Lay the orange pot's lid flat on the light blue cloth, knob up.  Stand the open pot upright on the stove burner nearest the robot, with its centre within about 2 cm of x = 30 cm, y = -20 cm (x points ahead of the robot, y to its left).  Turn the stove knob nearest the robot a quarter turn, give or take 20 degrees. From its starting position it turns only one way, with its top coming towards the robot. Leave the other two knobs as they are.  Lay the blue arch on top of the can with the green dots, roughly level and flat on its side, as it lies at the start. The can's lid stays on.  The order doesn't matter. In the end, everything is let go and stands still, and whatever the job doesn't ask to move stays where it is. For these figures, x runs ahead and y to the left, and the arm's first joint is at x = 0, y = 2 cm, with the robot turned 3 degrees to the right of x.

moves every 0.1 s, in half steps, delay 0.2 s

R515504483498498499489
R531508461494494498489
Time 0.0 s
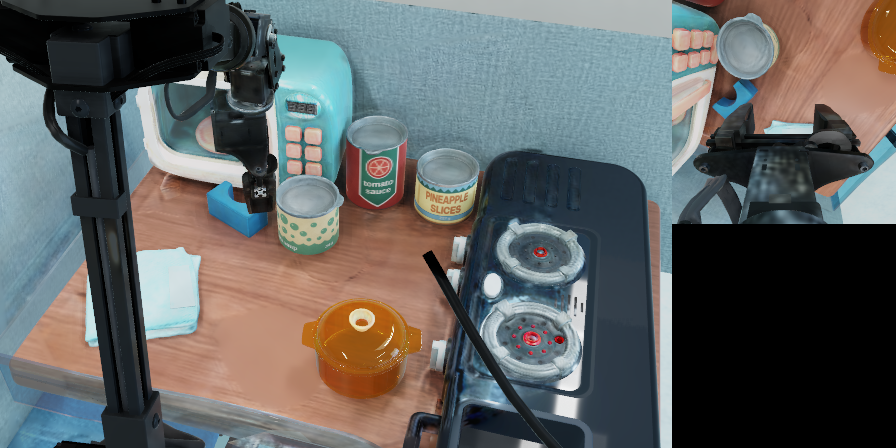C543 R478627403498600510515510402054

R543512448494494498494
R556512439497498497500
R550508445
R550508447498500499500
R553510442496498499500
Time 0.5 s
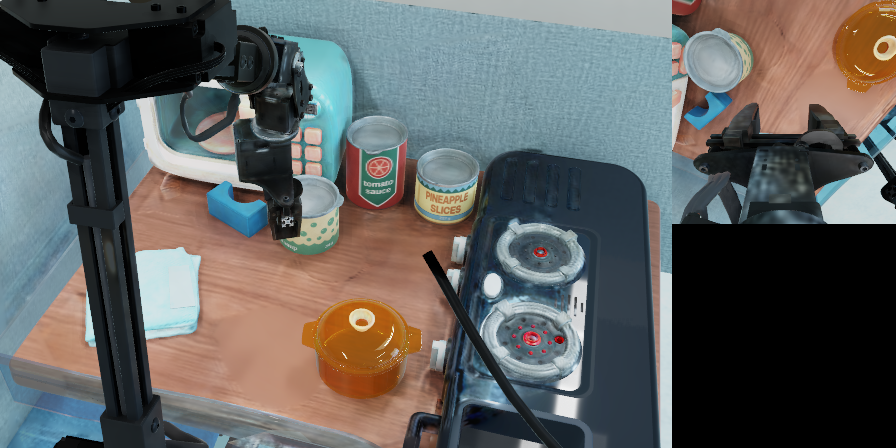C543 R486630393498600505519506402046

R551510441
R545510448498502499500
R539510455499500498500
R534510459
R528508466498500499500
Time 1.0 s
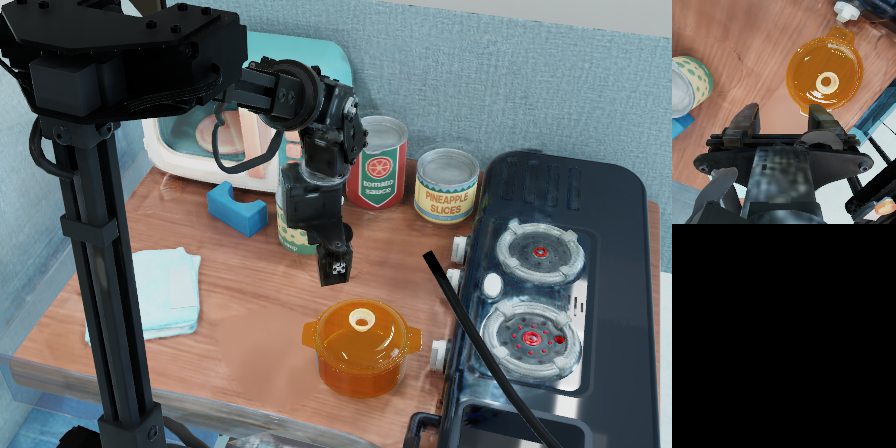C543 R496633382499600503523503403046

R522504473
R518508478
R514512481498500499500
R511512484
R511512484
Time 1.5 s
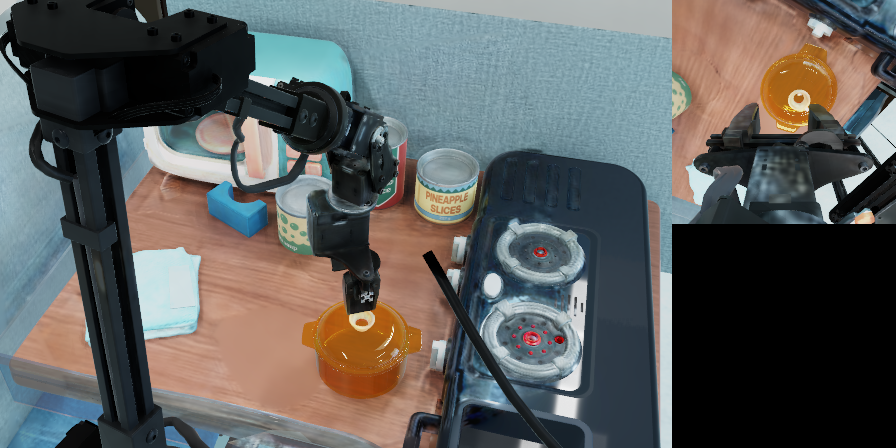C543 R501635377499600502523502403046

R511512484499498498500
R511514484
R506510485
R504508486
R503504490
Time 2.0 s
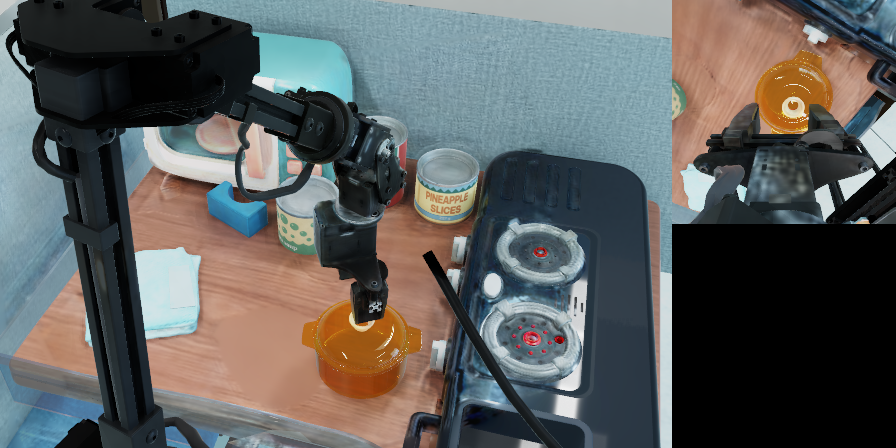C543 R502636376500600503524503403046

R504502493
R504504493
R504504493
R502502492
hold
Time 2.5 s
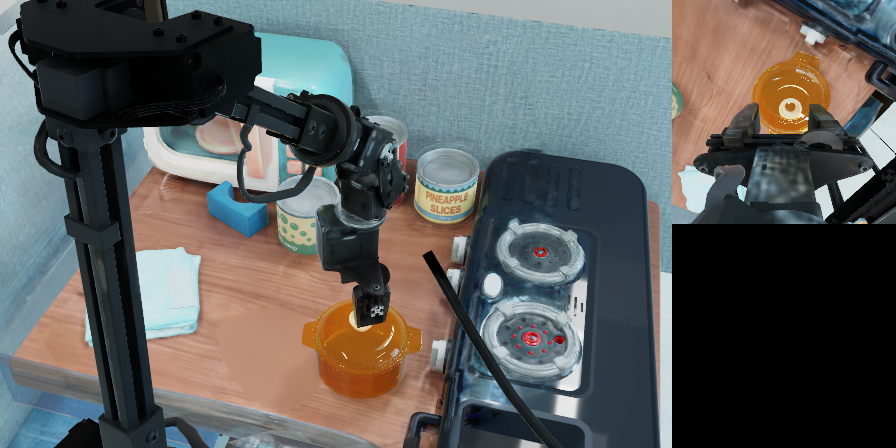C543 R503636375500600502524502403046

hold
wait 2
R500514500
R502528501
R501534498
R499530498
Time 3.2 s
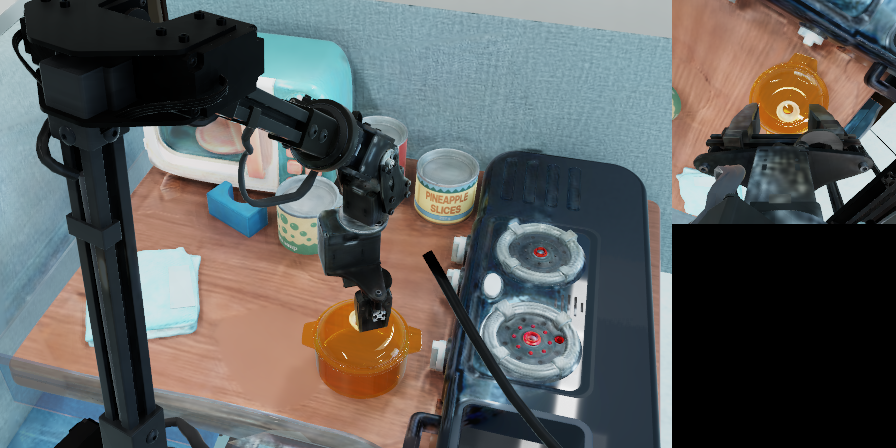C543 R503640375501600503524502403046

R497522497
R499516498
R498508499499500502460
R500504500499500502460
R498504501498500501467
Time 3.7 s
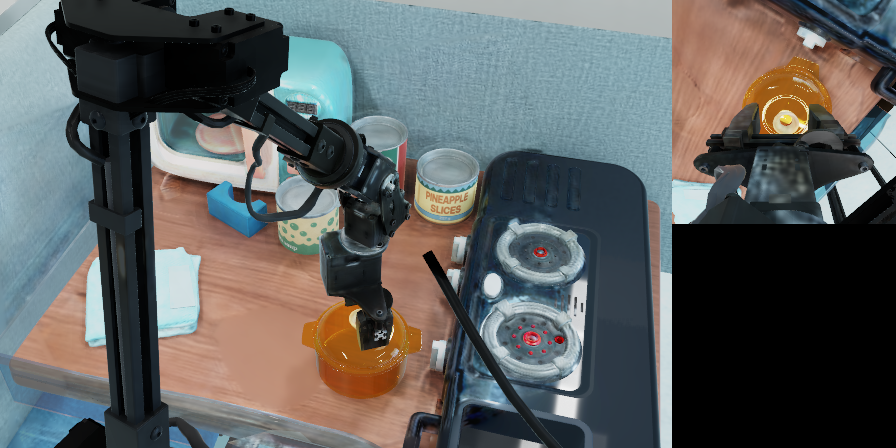C543 R504643375501600502524502403027

R496506501498500501478
R494506498498500501478
R496504499498500501478
R496490499
R498476499
R498454499
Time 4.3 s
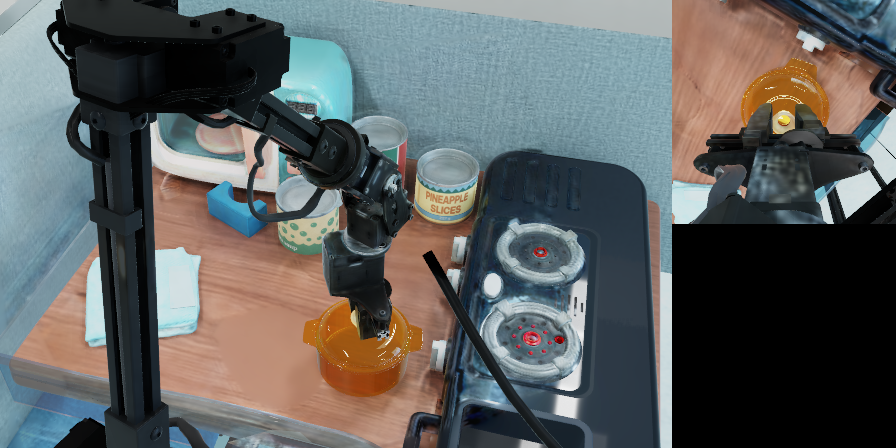C543 R504643375501600502524502403022

R501430502
R505446505505500497490
R507468512508500494490
R503486505505500497490
R503490505
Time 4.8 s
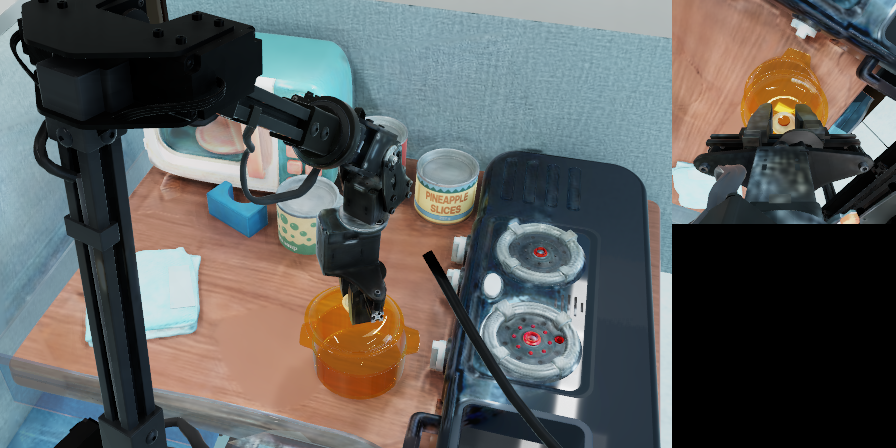C543 R502636373497600499525500403022

R503488505
R503488505
R503490505
R502496501
hold
hold
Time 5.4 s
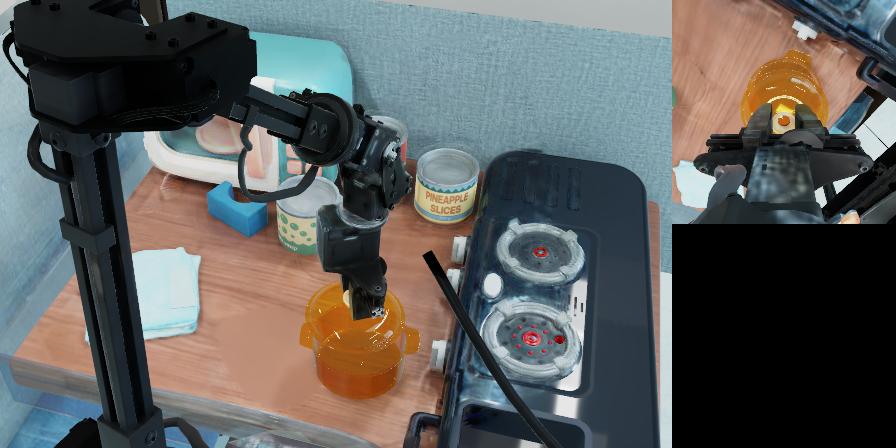C543 R502635374498600500524501403022

hold
R477504508
R455508519
R437512524
R426514528
R428516522
R428516522
R425516523
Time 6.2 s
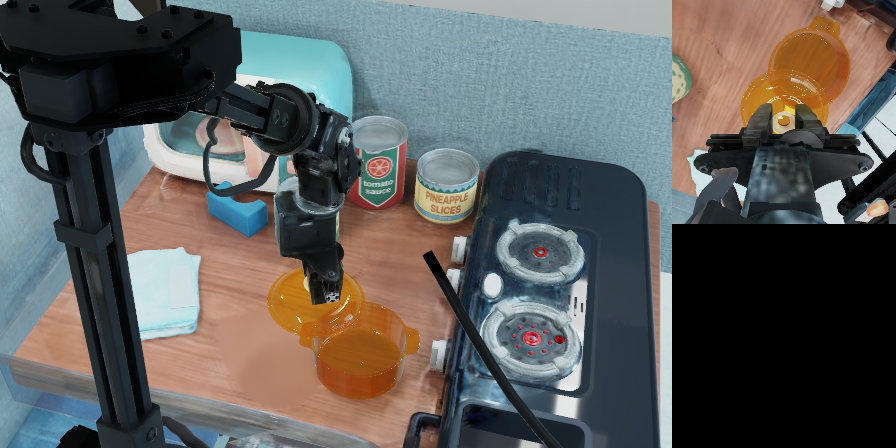C543 R490636380498600502522502403022

R425518523498494499490
R425518523499494498490
R423520523498494499490
R424518527500494500490
R426518528
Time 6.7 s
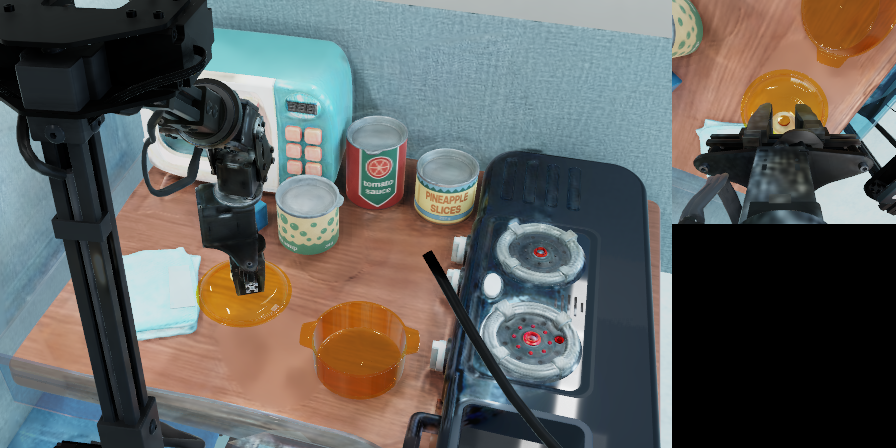C543 R473639384498600501522501402022

R425520525498494499490
R427520526498494499490
R432526521499494498490
R443528518
R451526514
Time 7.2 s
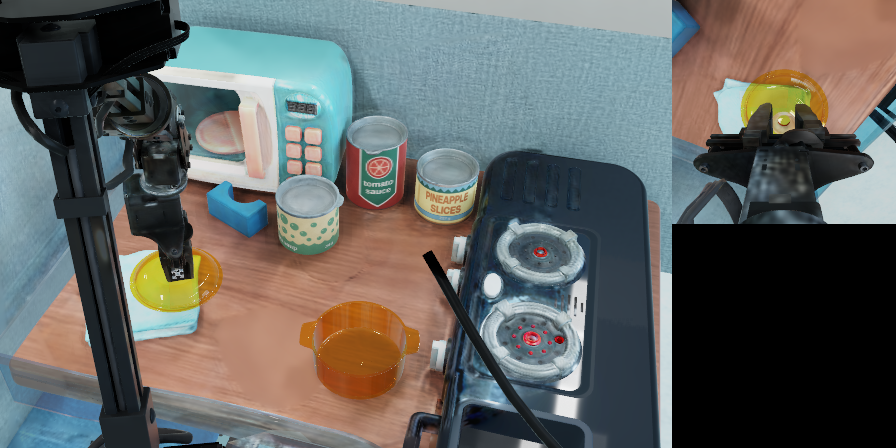C543 R457642391498600501522501402022

R459522512
R471518509
R480520505
R487522501
R489524501
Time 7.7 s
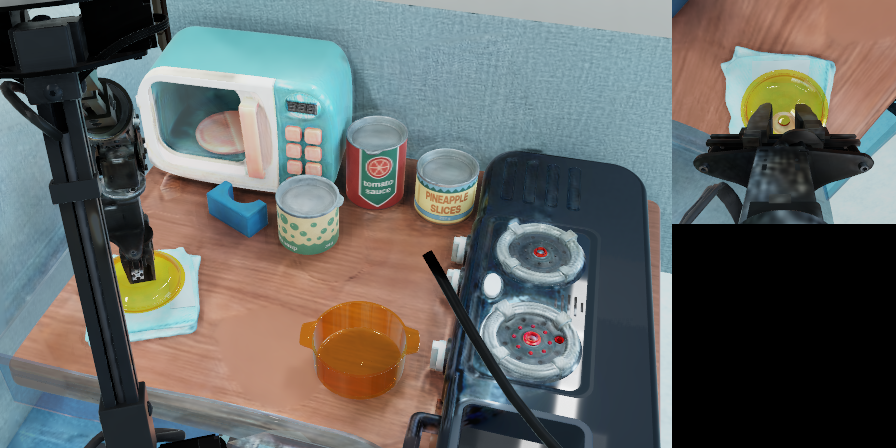C543 R449646394499600500523500403022

R491522502
R492520500
R491520502
R491518502
R494512500500498500523
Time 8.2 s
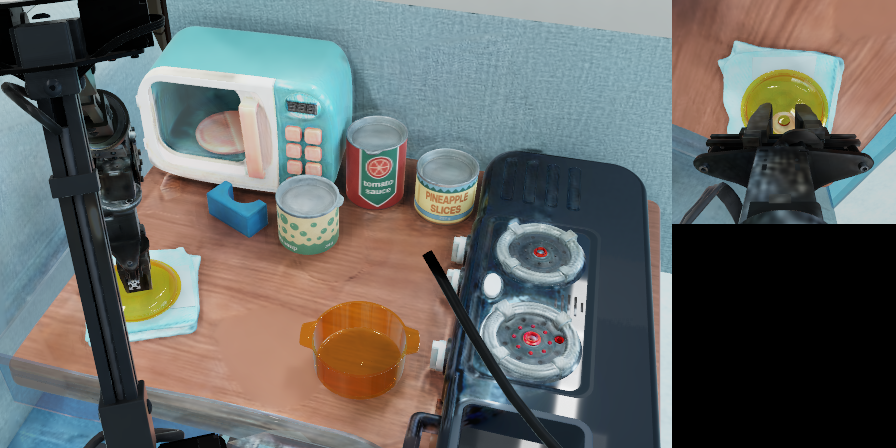C543 R448650394499600500523500403022

R494508498500498500523
R497508497500498500518
R496506499
R494506498
R496506499
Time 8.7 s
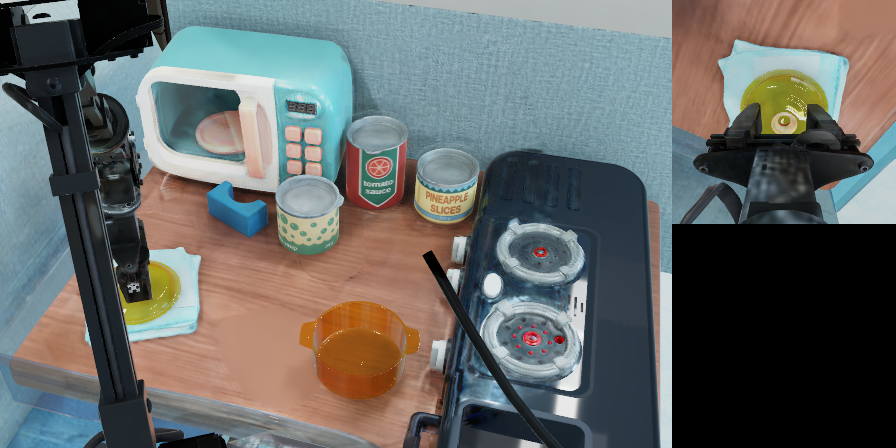C543 R448650395499600501523501403043

R499506498
R499504498
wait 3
R507480498500502500500
R516458496500506500500
R541456493500512500489
R567462491502516501489
R574472487500518500493
R581480485498518499500
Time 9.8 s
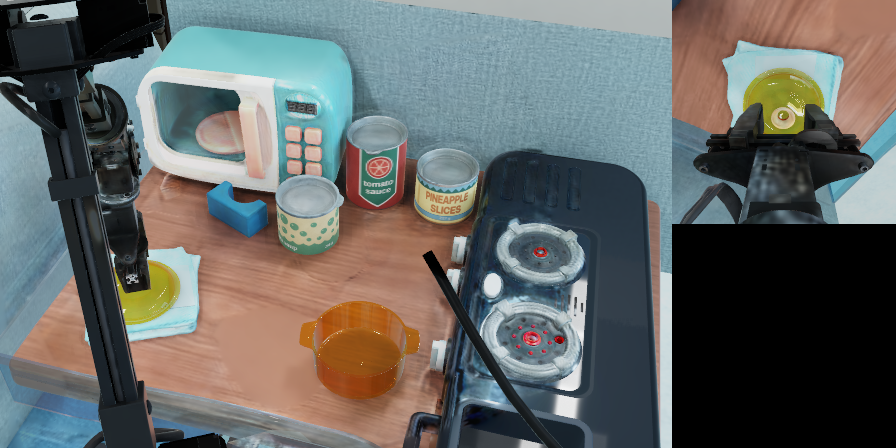C543 R452646394499600502519502402033

R581484485498516499500
R583484485500518500500
R583486483500518500500
R583486483500518500500
R581488483500518500500
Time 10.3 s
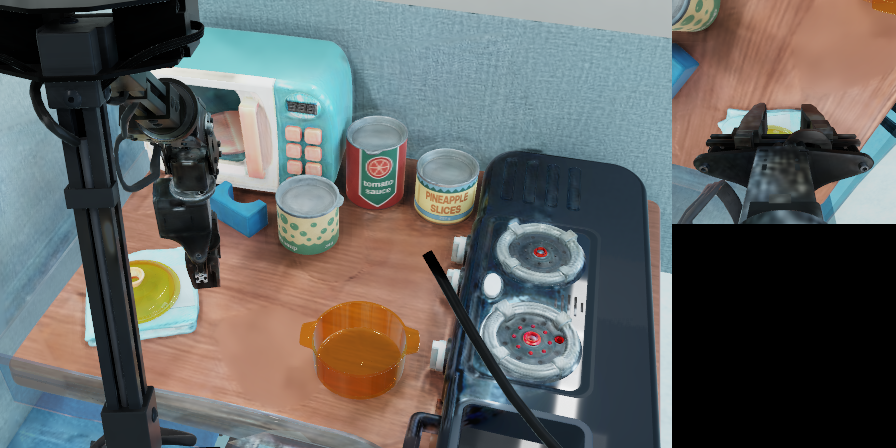C543 R470644391500600501510501400032

R582488481499518502500
R582486481499520502500
R580488480499520502500
R575490483502518501500
R564492484500516500500
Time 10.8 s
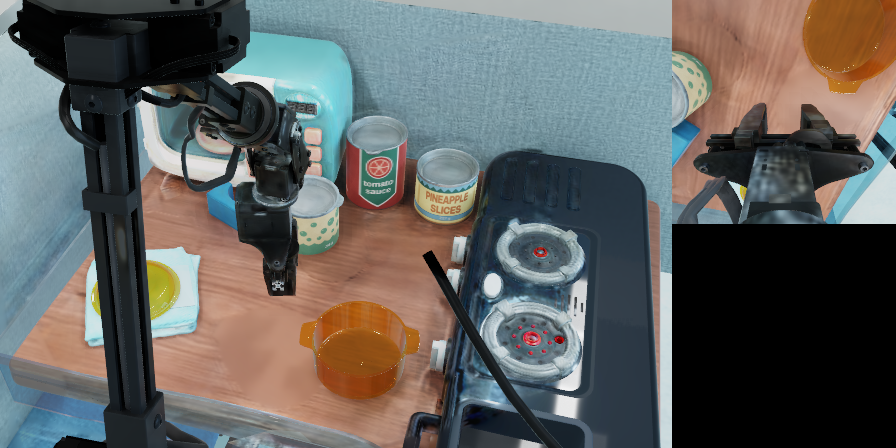C543 R488643388500600500499500400032

R553492488499514502500
R546490492501512502500
R538494492500510500500
R524494494500508500500
R518498495499508502500
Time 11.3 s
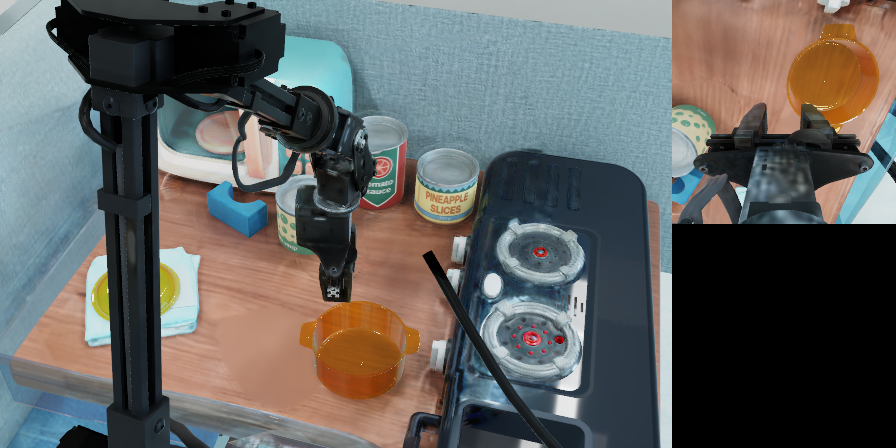C543 R499642386501600501490501401032

R518502495499508502500
R521504493499508502500
R520502495502508501500
R520502495502508501500
R519502497502508501500
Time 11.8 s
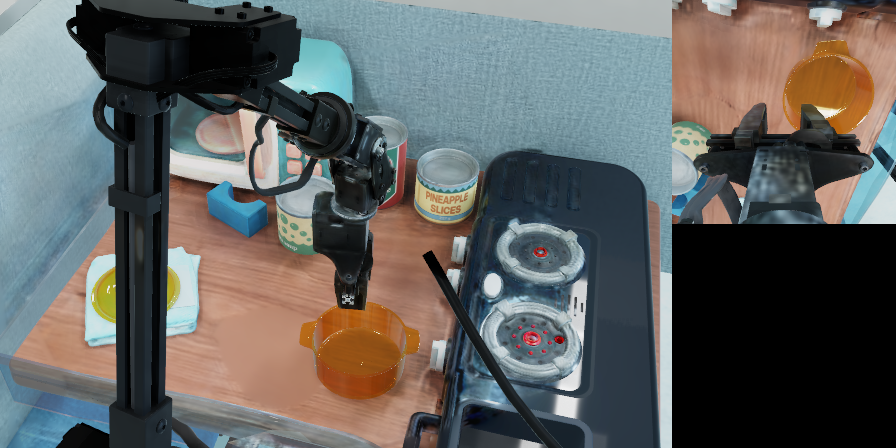C543 R502643385500600500487500401032

R515500498500506500500
R512496501
R508494500
R508494500
R509494498
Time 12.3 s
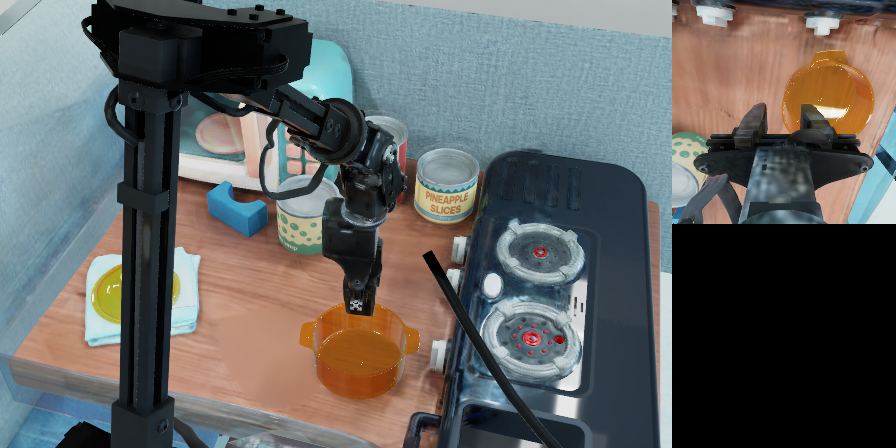C543 R504645384500600500485500401032

R507494498
R505496497
R504496501
hold
hold
hold
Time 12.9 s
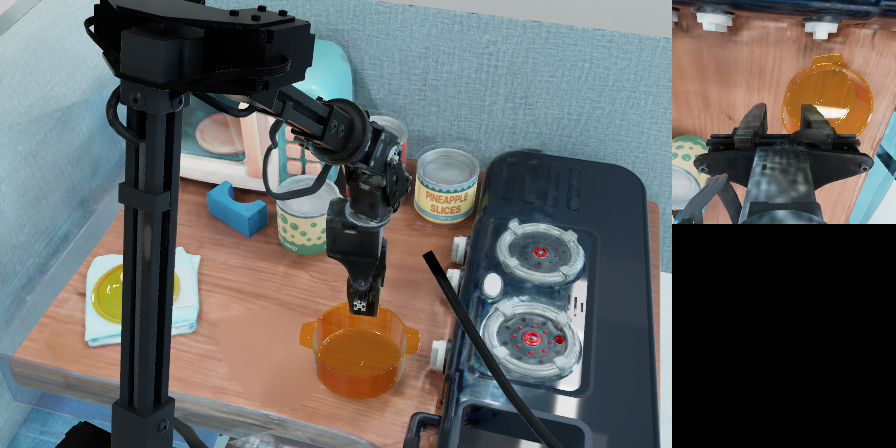C543 R505644384500600500483500401032

hold
R493512504
R486526506
R490530506
R492532500
R492526500
R492520498
R492512500499498502467
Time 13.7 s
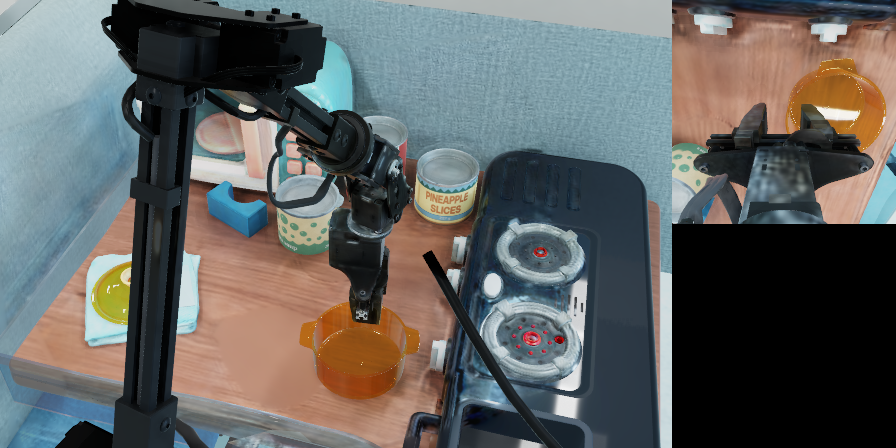C543 R505649385501600501483501401032

R492506498499498502467
R492504500500500500481
R494506500
R494504500
R494504500
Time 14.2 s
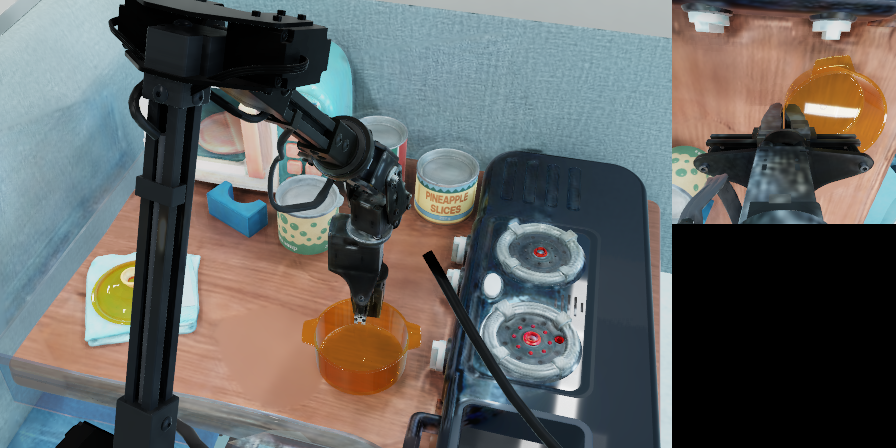C543 R505650385500600501482501402004

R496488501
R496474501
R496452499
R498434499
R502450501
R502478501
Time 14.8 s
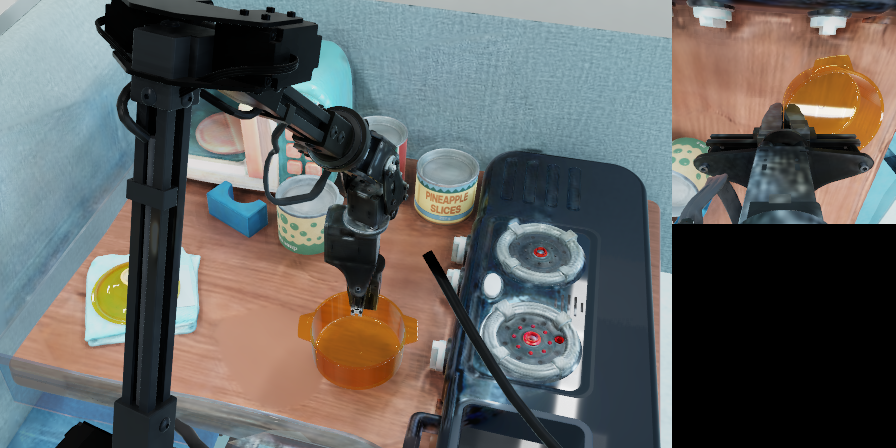C543 R503643385499600501483500401002

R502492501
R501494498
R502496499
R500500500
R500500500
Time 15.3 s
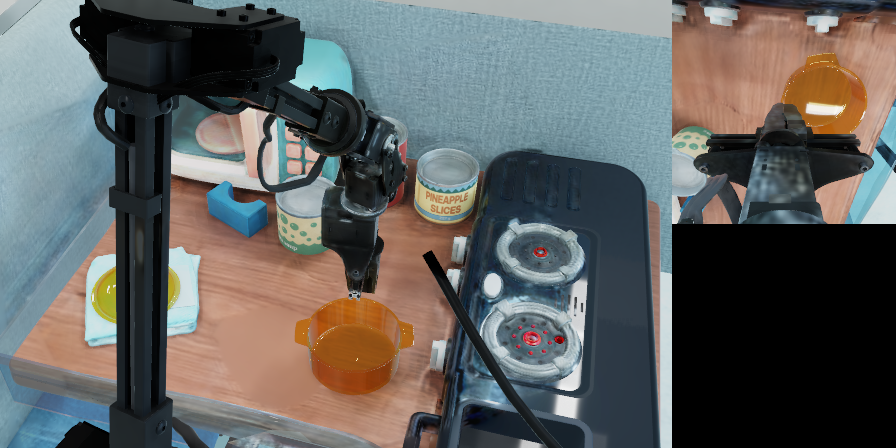C543 R503642385499600501483501401000

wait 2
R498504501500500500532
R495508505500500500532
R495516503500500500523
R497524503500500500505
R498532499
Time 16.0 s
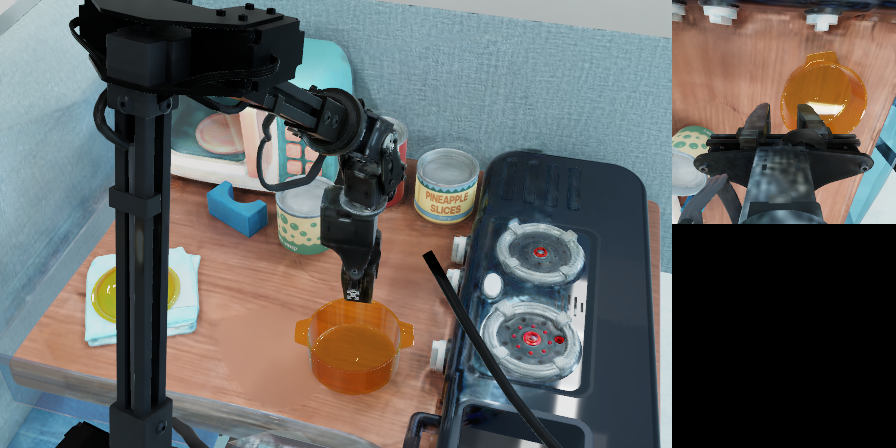C543 R503642386500600502483502401031

R499540498
R497538497
R497536497
R499528498
R497522497
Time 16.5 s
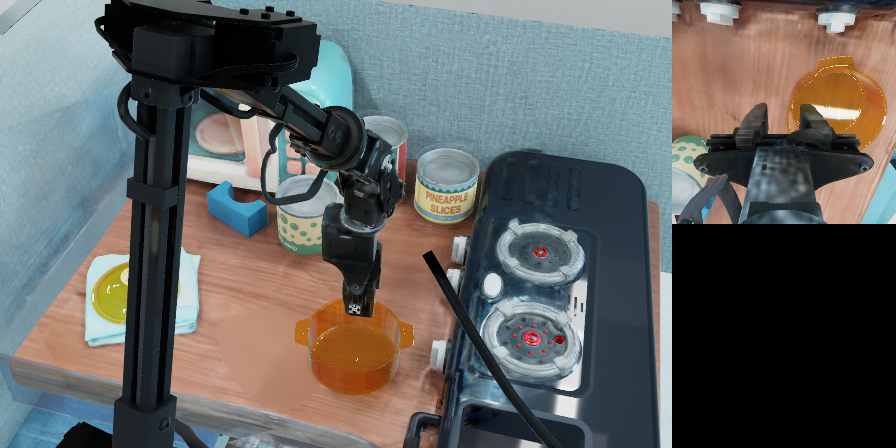C543 R503649387501600502483503401031

R497512497498498501469
R497506495498498501469
R497506495498500501482
R497506497
R499504498
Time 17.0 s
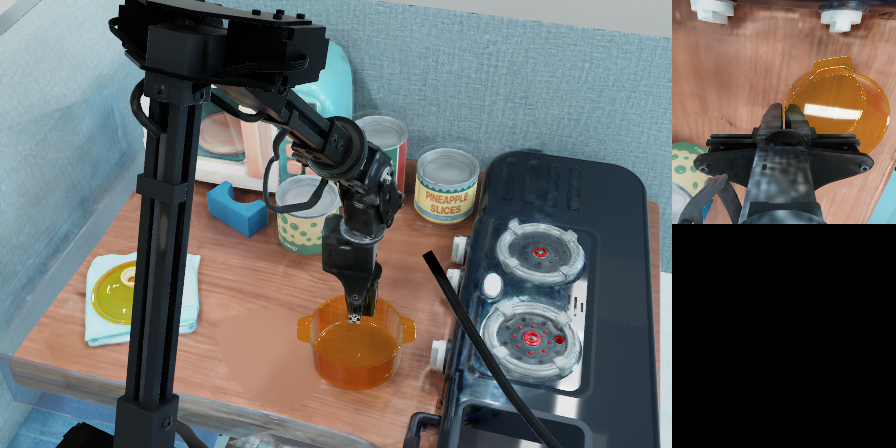C543 R503651386500600502484502401005

R499504498
R499490498
R500476500
R500452500
R500432500
R501450502
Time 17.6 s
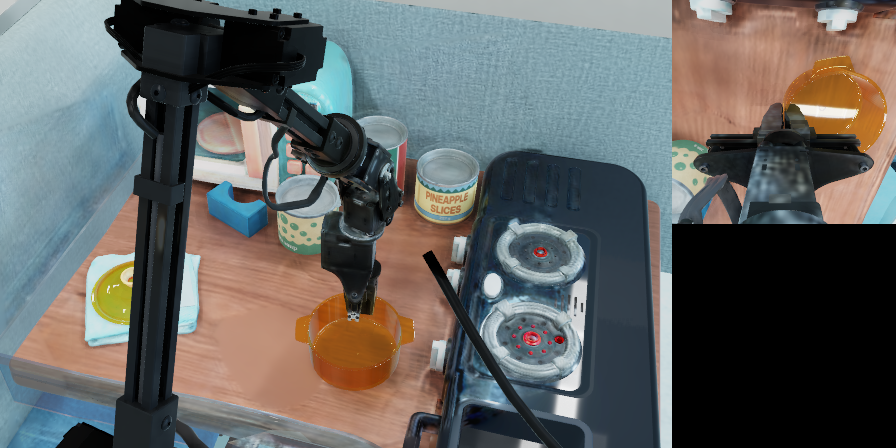C543 R502649385498600498484498401004

R505474505
R504492501
R504494501
R504492501
R504494501
R502496501
R502496501
hold
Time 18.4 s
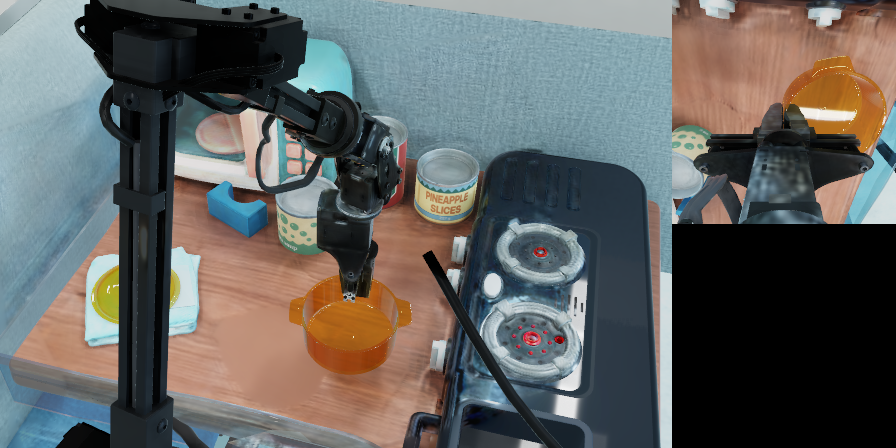C543 R502643385498600500484499401004

hold
hold
R509482498
R517462498500502500497
R544462499
R568470496
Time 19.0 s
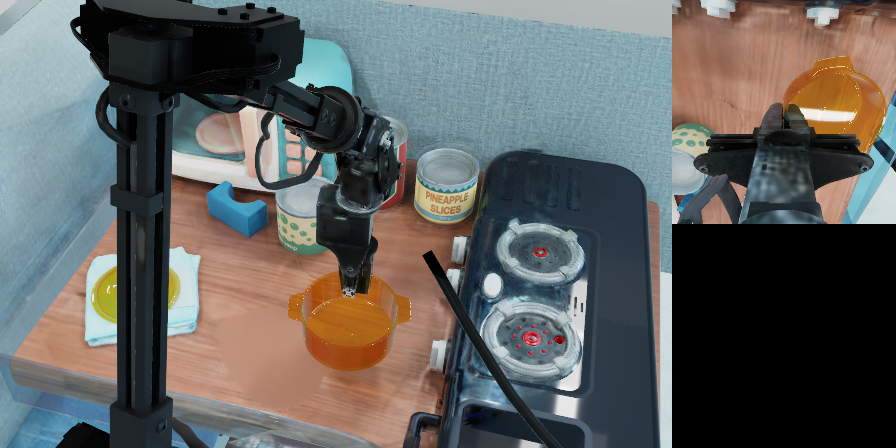C543 R503638386498600500483499402004

R564482493502504499497
R567492491
R573496491
R572500488498504501497
R572502486
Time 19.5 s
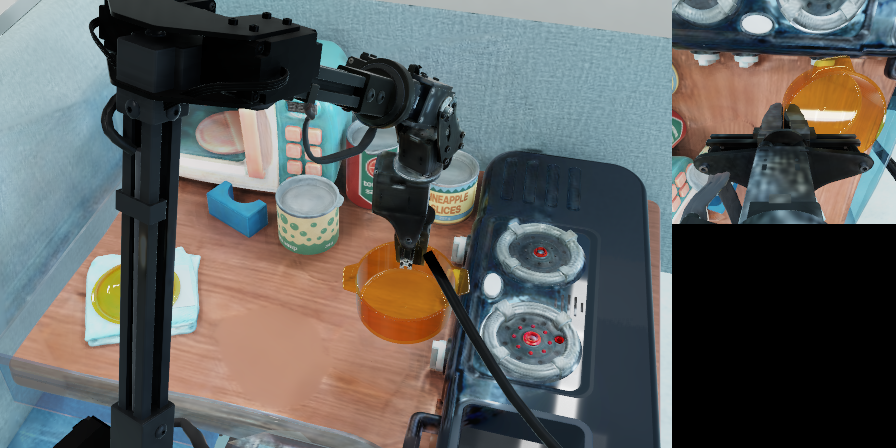C543 R518633386500600503481503402004

R573502489
R572504488498504499497
R563512488
R555516490
R546516492
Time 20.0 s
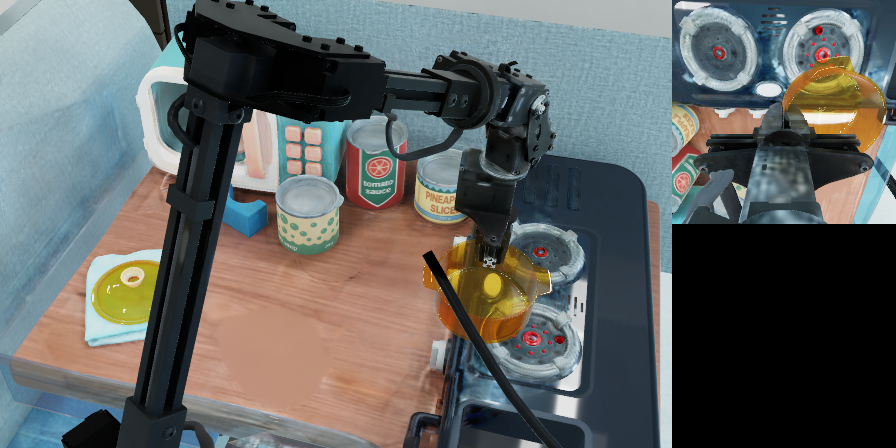C543 R534632385500600502478502403004

R536516489
R527512493
R519516493499502502497
R512522493
R508522494
